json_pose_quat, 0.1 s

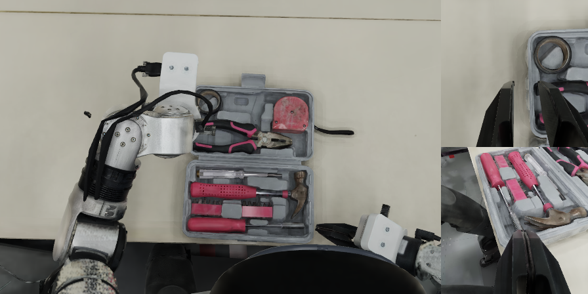R 154 -97 51, 27 85 -45, 95 -31 -1, 0. L 319 116 63, 49 3 -87, 1 -100 -3, 19. Camera 76 46 728, 27 2 -96, 7 -100 0
{"right": {"position": [0.154, -0.097, 0.051], "rotation": [0.313, -0.688, -0.500, -0.424], "gripper": 0.000}, "left": {"position": [0.319, 0.116, 0.063], "rotation": [0.013, -0.968, -0.001, -0.252], "gripper": 0.019}}

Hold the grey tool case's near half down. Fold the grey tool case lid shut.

{"right": {"rotation": [0.313, -0.688, -0.499, -0.424]}, "left": {"position": [0.320, 0.113, 0.063], "rotation": [0.012, -0.969, -0.006, -0.246]}}
